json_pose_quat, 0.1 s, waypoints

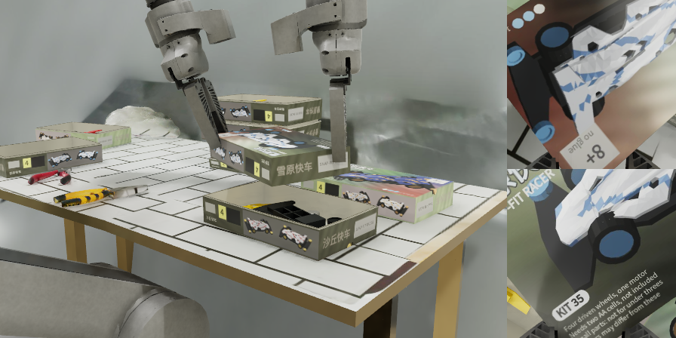R 481 -234 113, 3 -6 -100, 87 49 0, 46. L 444 -9 111, 17 -32 -93, -89 -46 -1, 46. Camera -221 -655 267, 74 63 -22, 65 -76 0
{"right": {"position": [0.481, -0.234, 0.113], "rotation": [0.028, 0.506, 0.862, -0.018], "gripper": 0.046}, "left": {"position": [0.444, -0.009, 0.111], "rotation": [0.094, 0.840, -0.510, 0.161], "gripper": 0.046}}

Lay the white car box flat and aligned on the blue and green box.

{"right": {"position": [0.554, -0.293, 0.116], "rotation": [0.072, 0.437, 0.896, -0.035], "gripper": 0.045}, "left": {"position": [0.482, -0.090, 0.112], "rotation": [0.092, 0.857, -0.480, 0.162], "gripper": 0.045}}
